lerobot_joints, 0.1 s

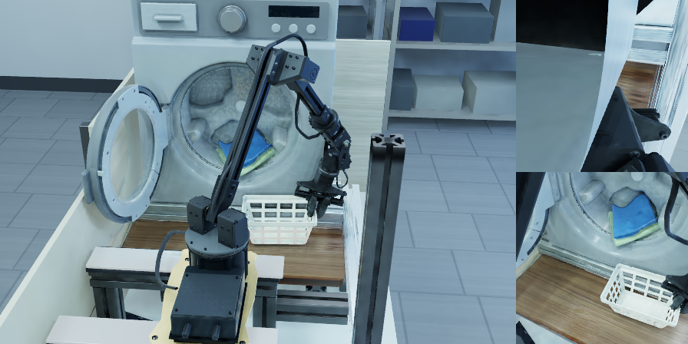R joints -34 31 16 17 51 -51, 281 -151 66, -2 24 -97, 8 -97 -24, 6. Camera -804 -132 741, 88 8 -48, 9 -100 0
{"j1.pos": -33.7, "j2.pos": 31.4, "j3.pos": 16.4, "j4.pos": 16.9, "j5.pos": 50.9, "j6.pos": -50.6, "grip.pos": 12}

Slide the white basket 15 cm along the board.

{"j1.pos": -33.7, "j2.pos": 31.1, "j3.pos": 16.1, "j4.pos": 16.5, "j5.pos": 51.7, "j6.pos": -50.1, "grip.pos": 0}
